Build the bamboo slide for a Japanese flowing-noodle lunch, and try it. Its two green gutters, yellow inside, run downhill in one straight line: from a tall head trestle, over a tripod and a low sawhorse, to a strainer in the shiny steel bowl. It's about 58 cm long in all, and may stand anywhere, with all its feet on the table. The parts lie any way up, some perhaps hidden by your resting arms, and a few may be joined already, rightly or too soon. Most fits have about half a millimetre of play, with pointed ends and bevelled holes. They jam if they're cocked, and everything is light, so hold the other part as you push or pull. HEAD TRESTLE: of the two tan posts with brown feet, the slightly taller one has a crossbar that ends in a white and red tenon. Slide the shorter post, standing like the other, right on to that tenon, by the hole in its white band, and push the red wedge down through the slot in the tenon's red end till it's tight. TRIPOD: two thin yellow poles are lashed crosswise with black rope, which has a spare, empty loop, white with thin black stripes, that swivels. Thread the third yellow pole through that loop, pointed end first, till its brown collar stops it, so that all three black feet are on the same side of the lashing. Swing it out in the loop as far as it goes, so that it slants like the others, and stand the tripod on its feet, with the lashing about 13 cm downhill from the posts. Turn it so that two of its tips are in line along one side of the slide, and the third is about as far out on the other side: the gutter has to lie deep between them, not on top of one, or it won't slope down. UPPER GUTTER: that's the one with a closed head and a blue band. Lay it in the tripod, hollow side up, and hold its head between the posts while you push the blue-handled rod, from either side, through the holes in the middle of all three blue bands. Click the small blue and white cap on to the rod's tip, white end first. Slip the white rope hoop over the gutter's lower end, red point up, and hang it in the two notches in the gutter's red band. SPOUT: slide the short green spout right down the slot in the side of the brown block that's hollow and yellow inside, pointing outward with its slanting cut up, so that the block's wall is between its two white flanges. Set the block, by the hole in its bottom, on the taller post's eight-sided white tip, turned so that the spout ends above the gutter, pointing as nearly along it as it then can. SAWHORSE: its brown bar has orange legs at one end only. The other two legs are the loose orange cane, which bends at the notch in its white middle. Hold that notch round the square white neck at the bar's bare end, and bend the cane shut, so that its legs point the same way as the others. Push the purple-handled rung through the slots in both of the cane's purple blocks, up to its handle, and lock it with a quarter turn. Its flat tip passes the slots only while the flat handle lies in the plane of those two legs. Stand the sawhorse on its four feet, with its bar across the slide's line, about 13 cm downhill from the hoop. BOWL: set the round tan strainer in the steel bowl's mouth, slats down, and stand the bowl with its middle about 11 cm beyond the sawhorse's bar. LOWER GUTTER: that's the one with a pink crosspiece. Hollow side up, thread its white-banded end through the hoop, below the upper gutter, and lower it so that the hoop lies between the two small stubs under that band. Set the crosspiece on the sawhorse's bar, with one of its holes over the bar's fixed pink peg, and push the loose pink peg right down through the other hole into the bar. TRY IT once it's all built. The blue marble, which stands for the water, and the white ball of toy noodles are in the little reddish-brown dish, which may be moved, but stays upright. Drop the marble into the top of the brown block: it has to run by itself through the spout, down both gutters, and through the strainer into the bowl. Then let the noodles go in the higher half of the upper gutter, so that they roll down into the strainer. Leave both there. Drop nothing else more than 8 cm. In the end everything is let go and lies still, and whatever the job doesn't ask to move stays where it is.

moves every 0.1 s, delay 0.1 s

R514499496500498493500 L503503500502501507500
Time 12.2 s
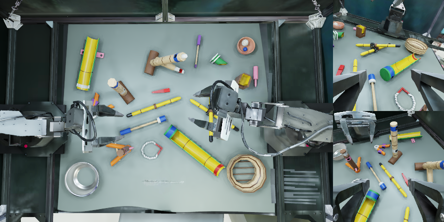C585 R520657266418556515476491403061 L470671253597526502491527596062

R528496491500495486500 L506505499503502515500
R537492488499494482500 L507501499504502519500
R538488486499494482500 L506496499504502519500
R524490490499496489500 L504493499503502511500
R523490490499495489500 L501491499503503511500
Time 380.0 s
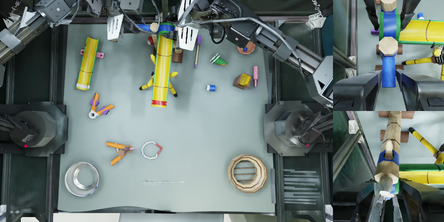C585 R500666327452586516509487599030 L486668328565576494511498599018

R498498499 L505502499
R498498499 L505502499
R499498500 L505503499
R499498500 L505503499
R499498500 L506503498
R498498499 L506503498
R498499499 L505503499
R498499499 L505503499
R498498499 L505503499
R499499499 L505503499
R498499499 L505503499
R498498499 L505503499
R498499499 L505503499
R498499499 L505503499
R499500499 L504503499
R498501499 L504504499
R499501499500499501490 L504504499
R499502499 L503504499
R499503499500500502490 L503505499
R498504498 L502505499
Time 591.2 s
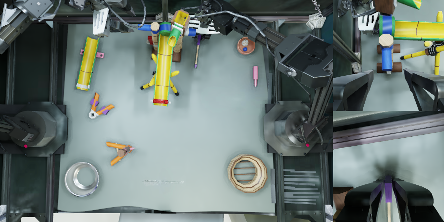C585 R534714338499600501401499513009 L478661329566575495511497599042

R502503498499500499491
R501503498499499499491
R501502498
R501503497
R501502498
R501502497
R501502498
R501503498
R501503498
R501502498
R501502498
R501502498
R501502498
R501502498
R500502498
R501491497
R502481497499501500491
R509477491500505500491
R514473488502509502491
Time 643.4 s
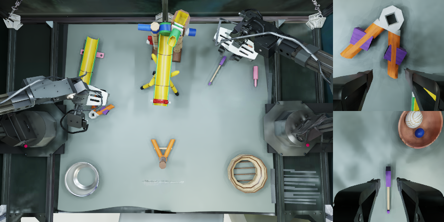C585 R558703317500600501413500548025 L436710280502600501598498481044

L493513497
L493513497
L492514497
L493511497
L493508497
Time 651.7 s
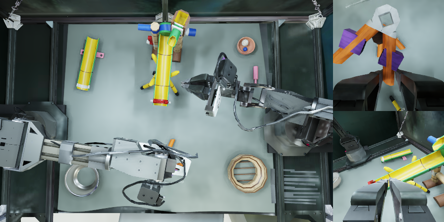C585 R512660280407532518475479406000 L500671233499600502595501470015

R493509468505486502500 L502493499
R494510464506485503500 L502493499
R495509468505487502500 L502493499
R496510465504486502500 L502493499
R498511462505484503500 L502493499
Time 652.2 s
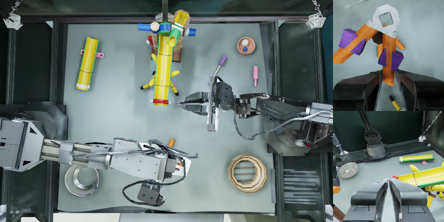C585 R510661267404526502494486401000 L500671233499600502595501470015

R499512466504486502500 L502493499
R501512464503486502500 L502493499
R502512460504484502500 L502493499
R502510465503486502500 L502493499
R505511463503485503500 L502493499
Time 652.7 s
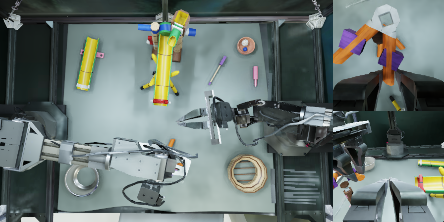C585 R510664252404522483516494402000 L500671233499600502595501470015

R507511464502486503500 L502494499
R507511464502486502500 L501495499
R505509476501491501500 L501495499
R505508480500492501500 L501495499
R506509481500493501500 L501496500
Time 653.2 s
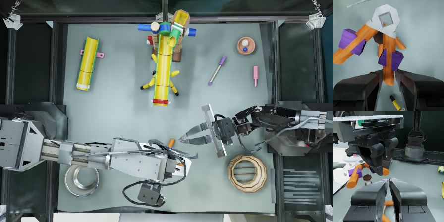C585 R512665241407518468532499405000 L500671233500600501596501470015

R507508481500493500500 L501496500
R506508482500493500500 L501496499
R505507486500495500500 L501496500
R504507487500495500500 L501496500
R504507488499496500500 L501496500
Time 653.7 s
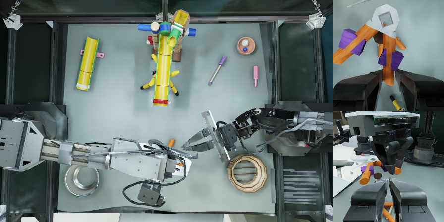C585 R514666235409517461540501408000 L500671233500600501596500470015

R504507488499496500500 L501496500
R504507488499495500500 L501496499
R504506491499497499500 L501496500
R502506495 L501496500
R502505496 L500496500
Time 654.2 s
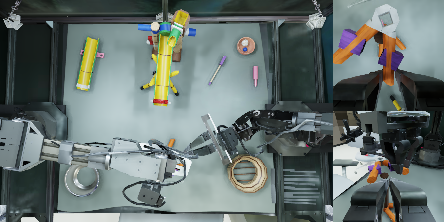C585 R515667233411516457543502410000 L500670233500600501596500470015

R502504496 L501496500
R501505497 L500497500
R502505497 L500497500
R501504497 L500497500
R501505497 L500496500
R501504497 L499497500
R501504497 L500497500
R502504497 L500497500
R501504497 L500497500
R501503497 L500497500
R501504497 L500497500
R501505497 L500497500
R501503497 L500497500
R501504497 L500497500
R502504497 L500497500
R501504497 L500497500
R501504497 L500497500
R502504497 L500497500
R502505497 L500497500
R502506496 L500497500
R502505496 L500497500
R502505496 L500498500
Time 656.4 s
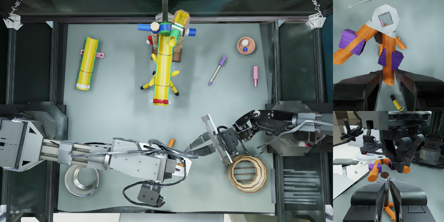C585 R515667232411516457544502410000 L500670233501600501596500471015

R502505496
R501504497
R501503497
R500503498
R501503498
R501503498
R500503499
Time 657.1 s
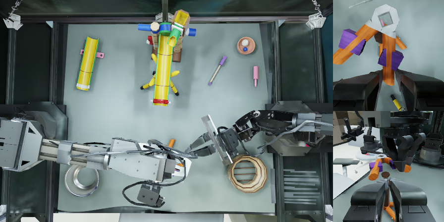C585 R515668232411517457544502410000 L500670233501600501596500471015

R500502499
R500502499
R500502499
R500502499
R500502499
R500502500
R500503499
R500502499
R500502499
R500502499
R500502499
R494503496
R488504493
R484503491
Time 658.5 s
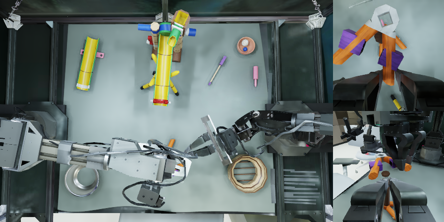C585 R514669231411517457544500410000 L500670233501600501596499471015

R482502490
R483501490
R484501490 L499500500500499500490
R490500488500503501500 L496500501500494500490
R497498486500505501500 L493500502500490500490
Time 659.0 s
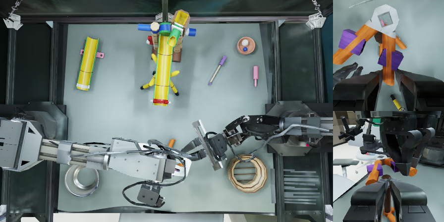C585 R508670228411517458543500410000 L500669233501600501596499473015

R503498483500507501500 L490502503500488501490
R507499483499508500500 L488504504500486501490
R508499481499508500500 L487504503500486501490
R508500481499508500500 L487504503500485501490
R507500480499509500500 L486505503500484502490
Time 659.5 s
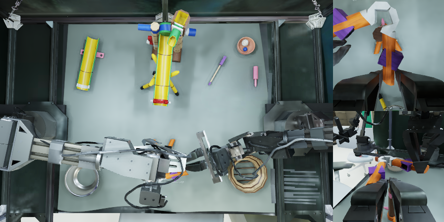C585 R509669221406516469532502405000 L496668234502600501600498494015

R506501481498510499500 L486505502500484501490
R504500481498510499500 L486504502500484501490
R502500481498509500500 L485504501500484501490
R498498480499509500500 L485505500500484502490
R497498480499509500500 L486505499500485501490
